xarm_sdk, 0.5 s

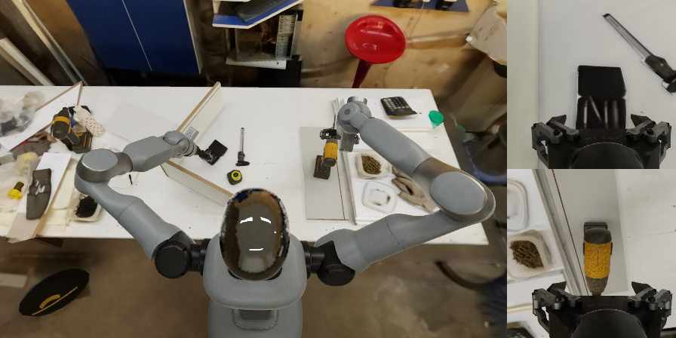R 486 -315 296, 33 -7 -94, 21 98 0, 102. L 573 256 40, 37 -27 -89, -58 -81 0, 101. Camera -143 -5 1230, 47 2 -88, 2 -100 -1
right.set_servo_cartesian([485.9, -315.0, 296.0, 179.9, 19.8, 168.0])
right.set_gripper_position(850)
left.set_servo_cartesian([572.8, 255.9, 40.1, -179.9, -27.4, -35.6])
left.set_gripper_position(845)

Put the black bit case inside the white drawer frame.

right.set_servo_cartesian([485.9, -315.0, 296.0, 179.9, 19.9, 168.1])
left.set_servo_cartesian([553.4, 262.1, 101.6, -180.1, -27.9, -35.8])
left.set_gripper_position(850)
